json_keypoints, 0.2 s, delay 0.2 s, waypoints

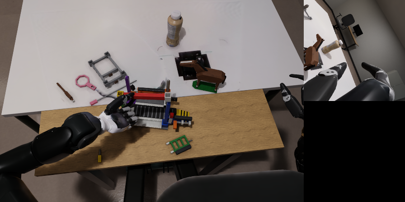R 428 -340 317, 85 53 -2, 25 -37 89, 26, tips -1 92 171, -1 139 178, -14 100 120, -32 100 120, -50 102 118. L 457 96 231, 74 -67 9, 2 -12 -99, 21, tips -1 102 163, -4 141 174, 7 102 116, 26 106 115, 44 111 111. Camera 117 64 872, 44 -3 -90, -8 -100 0
{"right": {"points": [326.6, -403.3, 319.6, 422.4, -330.9, 296.7, 434.1, -348.3, 338.1], "thumb": [-0.6, 91.8, 171.3], "index": [-1.4, 139.1, 178.5], "middle": [-14.3, 100.1, 119.8], "ring": [-32.0, 99.9, 119.6], "little": [-50.3, 102.4, 118.4]}, "left": {"points": [368.0, 175.7, 220.1, 457.2, 93.4, 210.9, 456.3, 98.2, 251.8], "thumb": [-1.2, 101.5, 163.2], "index": [-4.3, 141.3, 173.6], "middle": [7.3, 102.1, 116.0], "ring": [26.2, 106.3, 114.8], "little": [44.2, 110.9, 111.4]}}

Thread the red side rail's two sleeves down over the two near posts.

{"right": {"points": [327.5, -403.2, 320.0, 422.3, -329.7, 294.6, 435.6, -348.8, 339.9], "thumb": [-0.6, 93.2, 170.8], "index": [-1.3, 137.9, 178.2], "ring": [-32.0, 100.0, 119.4]}, "left": {"points": [367.8, 177.3, 212.1, 457.2, 96.7, 213.4, 456.6, 98.9, 233.3], "thumb": [-1.2, 101.4, 163.3], "index": [-4.2, 141.1, 173.5]}}
